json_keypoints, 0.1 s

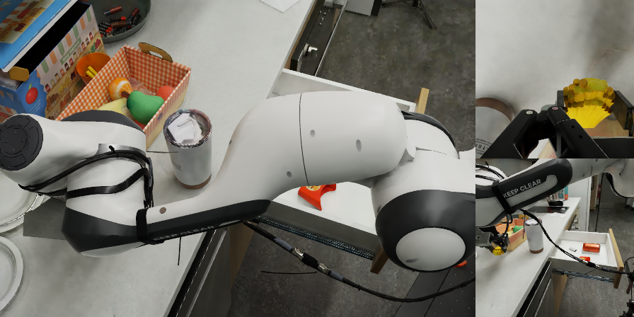R 743 290 267, 18 -29 -94, 85 52 0, 53. Camera 274 493 1041, 35 -44 -83, -79 -62 0
{"arm": {"points": [722.1, 325.7, 379.6, 712.1, 271.5, 266.9, 774.3, 309.3, 266.7]}}

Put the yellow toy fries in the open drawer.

{"arm": {"points": [723.9, 326.6, 379.3, 724.4, 278.7, 266.5, 766.8, 304.5, 266.6]}}
